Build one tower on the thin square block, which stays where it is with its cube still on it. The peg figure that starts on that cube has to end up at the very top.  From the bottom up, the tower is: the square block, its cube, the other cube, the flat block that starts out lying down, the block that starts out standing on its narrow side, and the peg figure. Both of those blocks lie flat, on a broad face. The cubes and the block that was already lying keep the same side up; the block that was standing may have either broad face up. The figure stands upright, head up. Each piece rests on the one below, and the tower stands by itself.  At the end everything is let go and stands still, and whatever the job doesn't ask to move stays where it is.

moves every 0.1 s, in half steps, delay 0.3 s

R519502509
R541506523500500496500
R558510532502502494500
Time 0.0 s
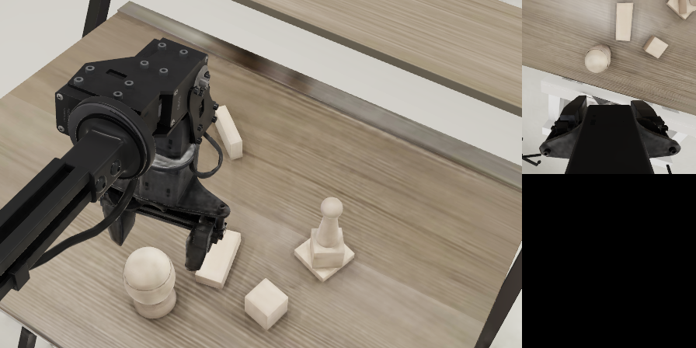C551 R481615318480598493407483532052

R566514537503502492500
R568514535503502490500
R568514535503502490500
R572514537505502488500
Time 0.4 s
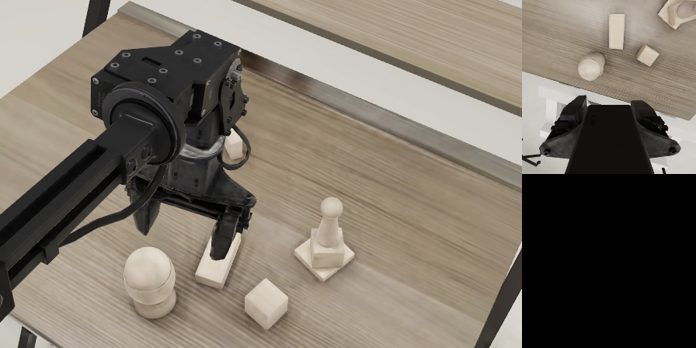C551 R487616322480598494407483532052

R574516537505502488500
R547512523503502492500
R547512523503502492500
R560514532503502490500
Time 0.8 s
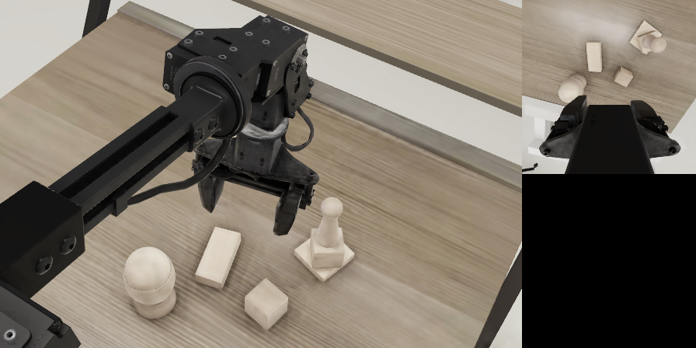C551 R500618329485599499407487533052

R564518532503502490500
R552524526503502492500
R545522521503502490500
R537522517501500492500
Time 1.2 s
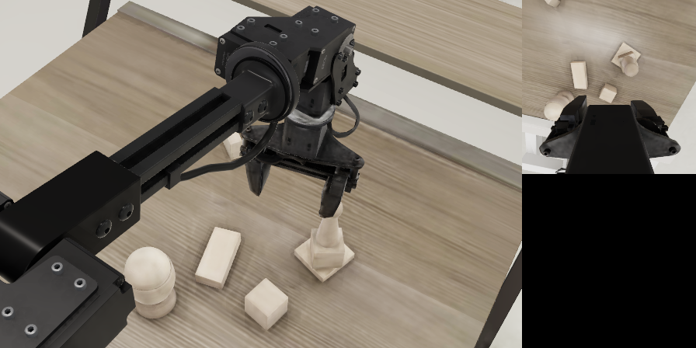C551 R510620334489599502407489535052

R521524509
R514524503
R512524501496498498500
R510522501
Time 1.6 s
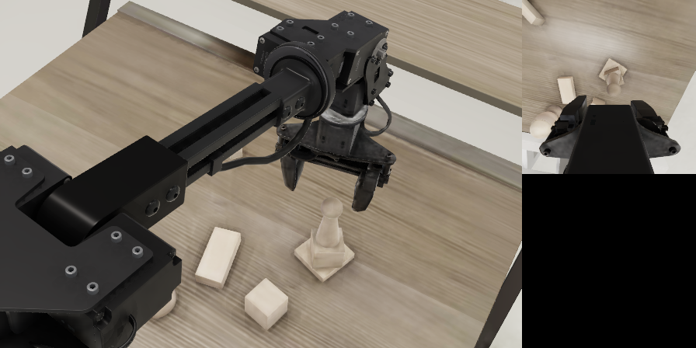C551 R517623338492600504407491536052

R508520501
R508520501
R506518500
R504510504
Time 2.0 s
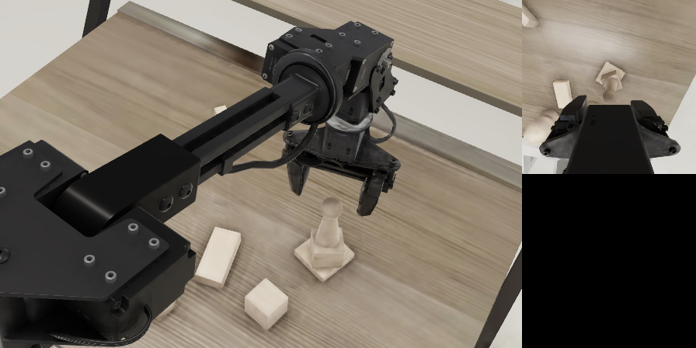C551 R518626339492600504407492536052

R502502506500500496500
R502502506
R504502504
R504502504
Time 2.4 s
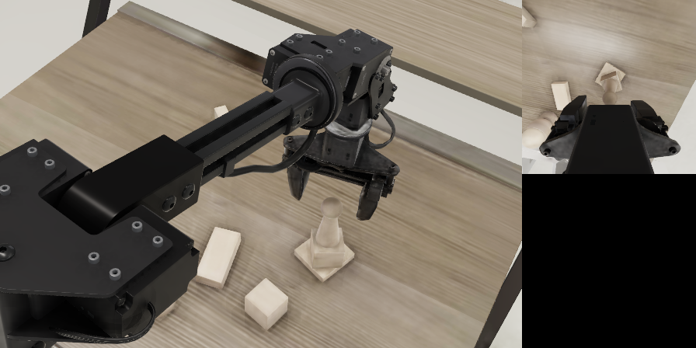C551 R518627339492600504407492536052

R504504504
R504504504
R504504504
R504504504
R506504502
R504502500
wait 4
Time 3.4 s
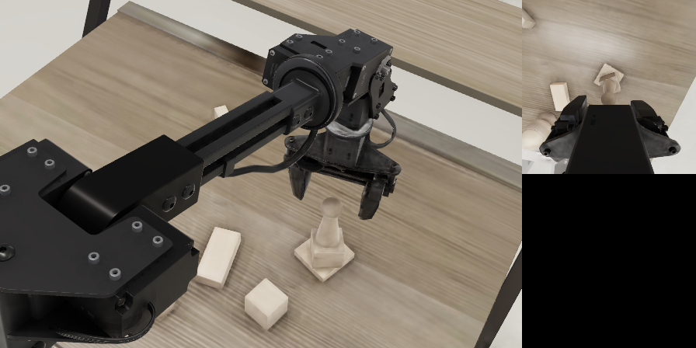C551 R518627339494600504407493535052

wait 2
R504516498
R504528496
R500526494
R500520496
R500518498
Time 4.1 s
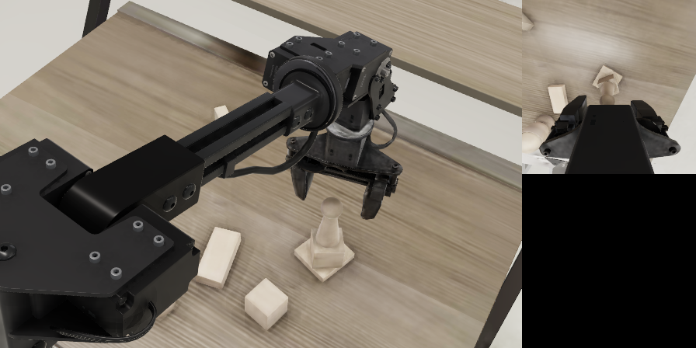C551 R519629339495600505407493535052

R498520498
R498514498
R498512498
R500514498
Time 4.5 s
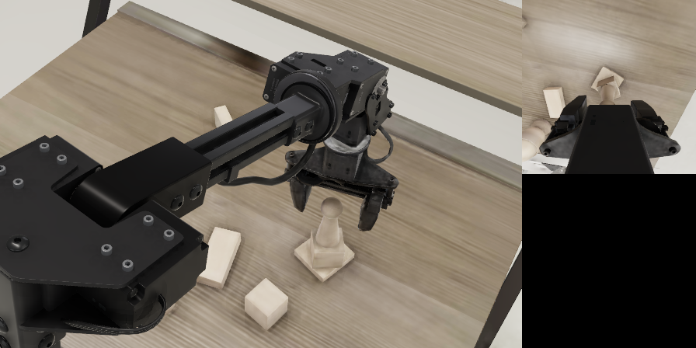C551 R519633339495600505407493535052

R498506500498500502460
R494498504498500502460
R496496504500500500461
R498500500500500502480
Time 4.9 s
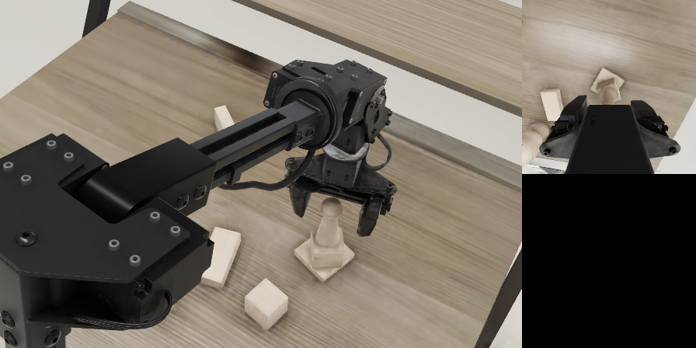C551 R519635339495600505407493535046

R498500498500500502481
R498500498498500502481
R498500500500500500481
R503482492
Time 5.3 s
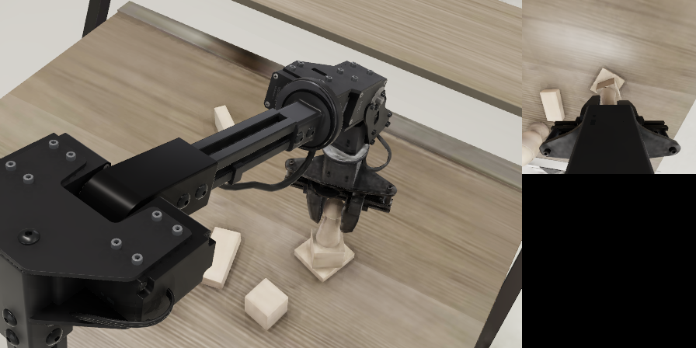C551 R519635339494600504407493535020

R507466486
R513476463
R524484439
R523494433
R522504435
R522508437
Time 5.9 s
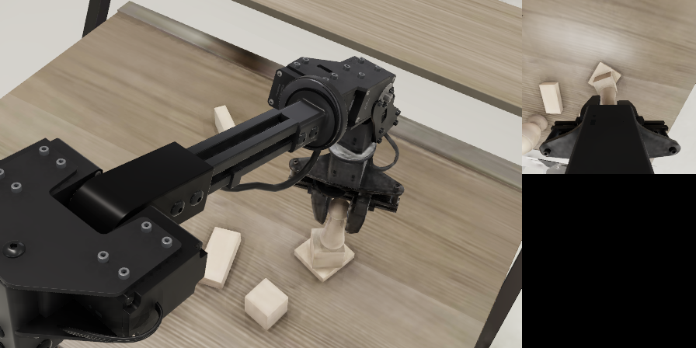C551 R520632335494600504406493534020

R518506447
R510516465
R508524476500500500490
R505526482
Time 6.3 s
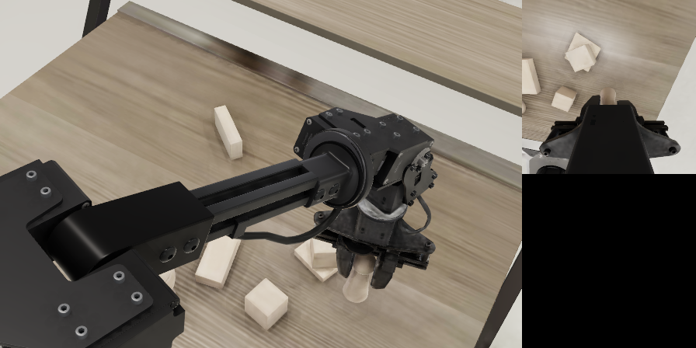C551 R525634322493600503407493535020

R503516488
R501518492
R500518496
R500518496
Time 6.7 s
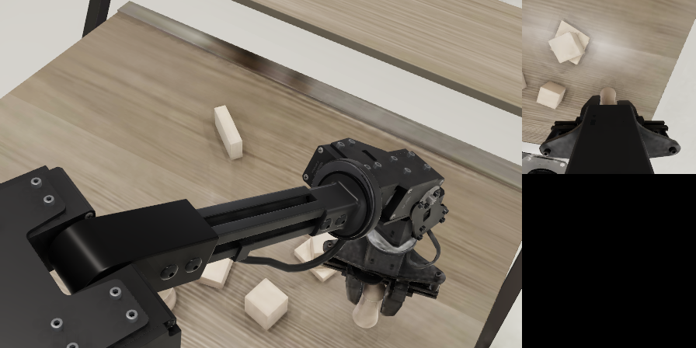C551 R526637318495600504407493535020

R500512496
R500512496
R500514496
R498512496
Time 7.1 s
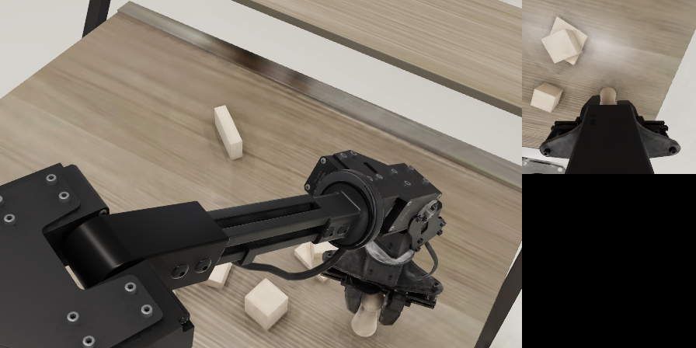C551 R527640318494600504407493535020

R498502500
R498496504
R498496502
hold
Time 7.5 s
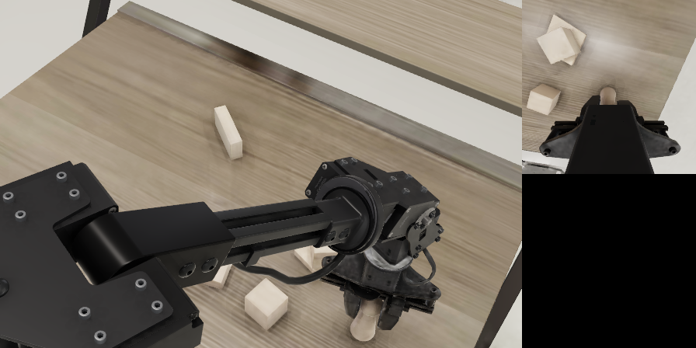C551 R527642318494600504407493535020

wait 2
R500506498
R500512496
R500514494
R500512496
R498510496
R500510498
R500510498
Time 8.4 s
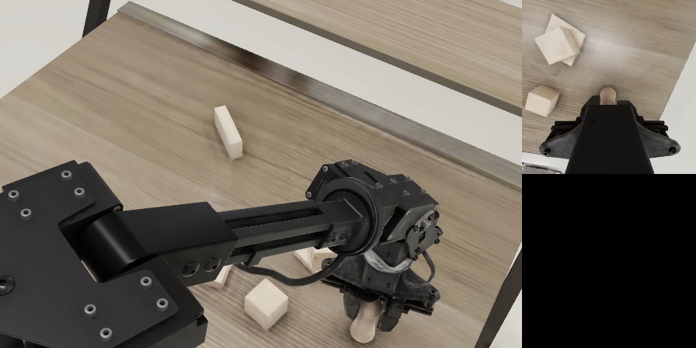C551 R527643317494600504407493535020

R500510498
R500510498
R500512498
R500514498
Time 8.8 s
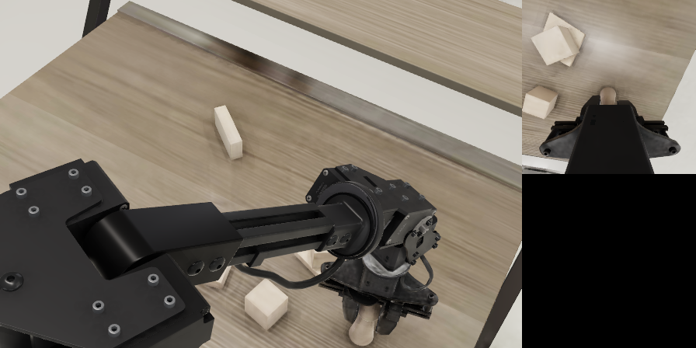C551 R526644317494600504407493535020

R500500500
hold
R500504498
R500504498
R500504500500500500533
R500504498500500500533
R500504498500500500527
R500502500500500500509
hold
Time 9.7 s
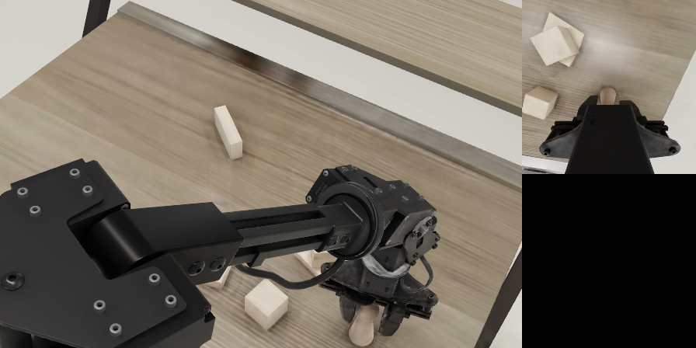C551 R527645318494600504407493535034

hold
hold
R502482496
R506460496
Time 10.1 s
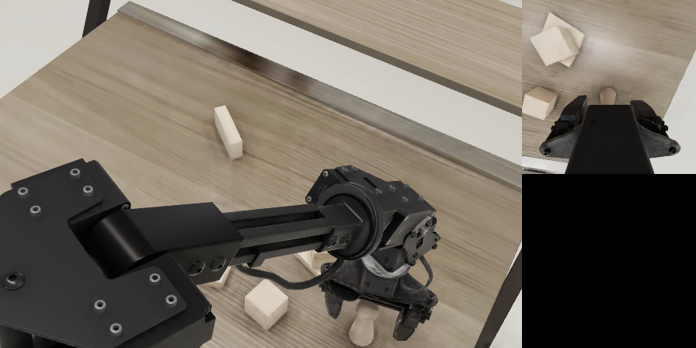C551 R527645317494600504407493535051

R494430502500510500500
R487400513504522496500
R461436519504526496500
R438482522504526498500
R426506523502522502500
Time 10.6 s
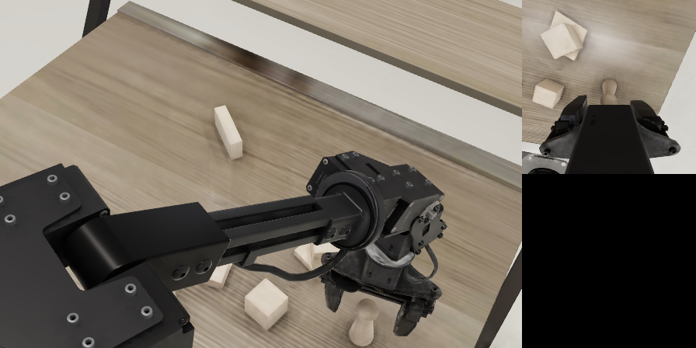C551 R525637316492600503409492540051

R431518519502522500500
R439526520504522500500
R445526516502518502500
R457524513502514502500
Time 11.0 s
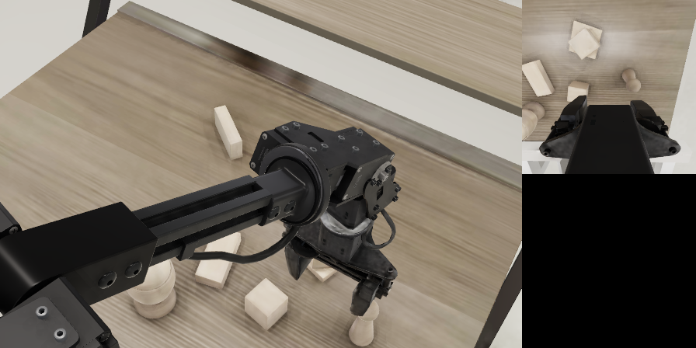C551 R515633319494600504419493558051

R465522512502512500500
R471520508500510502500
R482512505
R488514505
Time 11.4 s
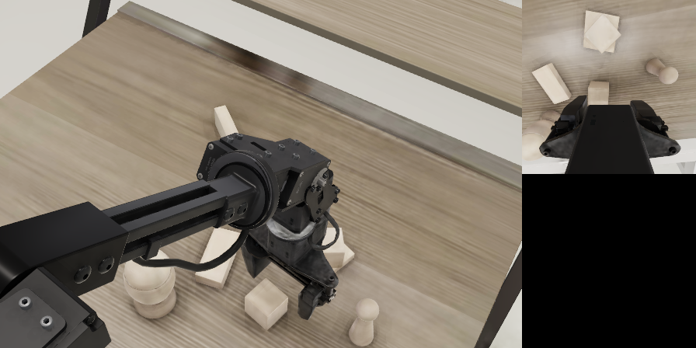C551 R505639321495600505428493569051

R490518505502504500500
R488518503
R490510501
R494512502
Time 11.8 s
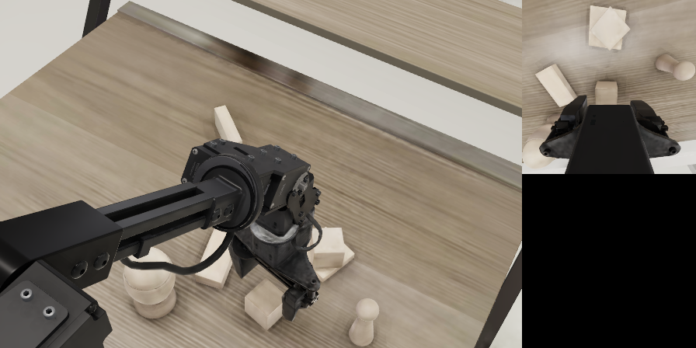C551 R503641322496600506430493571051

R496514502
R494512502
R498502502
R502496502
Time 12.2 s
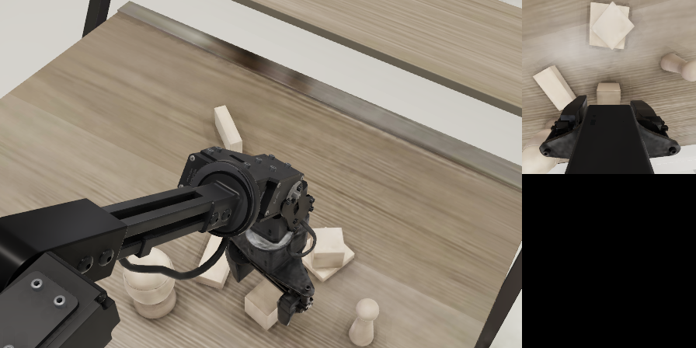C551 R502644323497600506430493571051

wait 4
R494512500
R492522499
R496518504
R494518500
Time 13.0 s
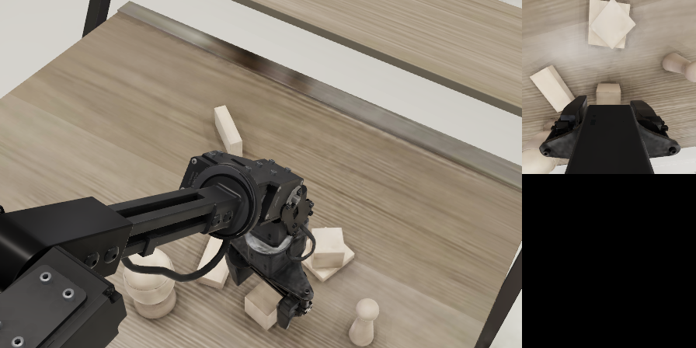C551 R502645322496600506430493571051

R496518500
R496516500
R496510502
R496508502
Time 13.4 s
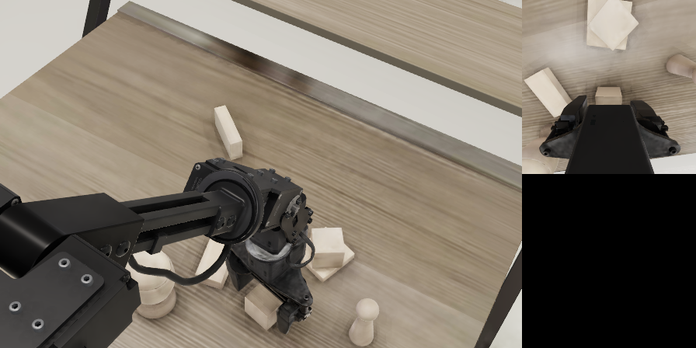C551 R502648322496600506430493571051

R496510502
R500506500500500500460
R502500500500500500460
R502498500500500500462
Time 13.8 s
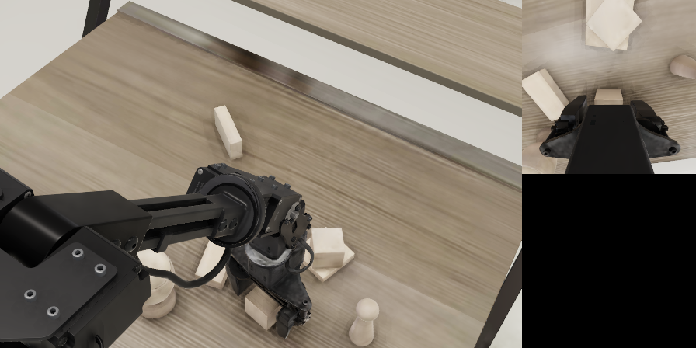C551 R502650322496600506430493571051

R500500500500500500471
R500500500500500500471
R500500500500500500471
R500480504
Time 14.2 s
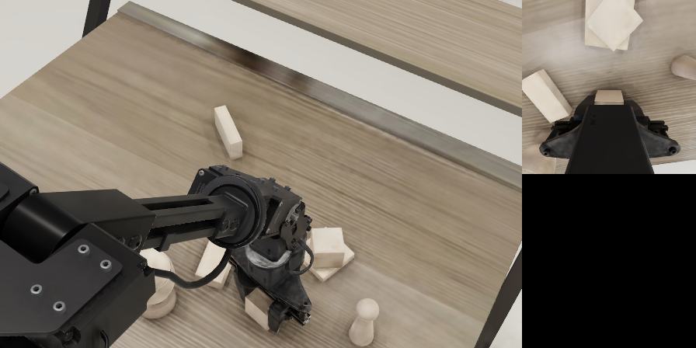C551 R502651322496600506430493571030

R498460506
R521434517502488498490
R542414529504476496490
R555434540502476498490
R555460542500480498490
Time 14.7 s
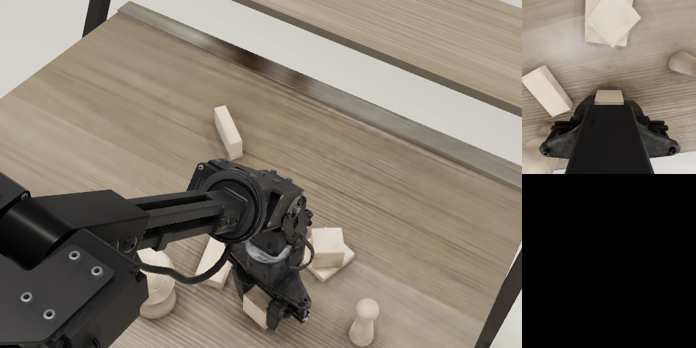C551 R502647322494600503430494571030

R548480535498484500490
R538496527498486502490
R534504524500488500490
R527506518500492500490
